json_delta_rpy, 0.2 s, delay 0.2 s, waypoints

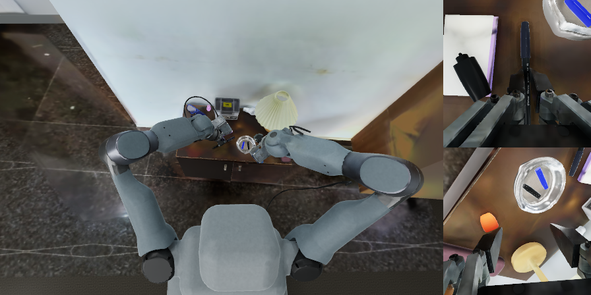R 488 -161 100, 42 5 -90, 67 65 35, 59. L 541 4 18, 20 -36 -91, -87 -49 0, 8. Camera 18 37 1114, 41 -1 -91, -1 -100 1

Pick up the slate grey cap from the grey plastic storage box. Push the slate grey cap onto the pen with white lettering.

{"right": {"position": {"x": 0.0, "y": -4.5, "z": -1.9}, "rotation": {"roll": -1.6, "pitch": 0.6, "yaw": 0.2}, "grip": 0.61}, "left": {"position": {"x": -2.1, "y": 0.0, "z": -5.1}, "rotation": {"roll": -0.1, "pitch": 0.1, "yaw": -0.2}, "grip": 0.00}}
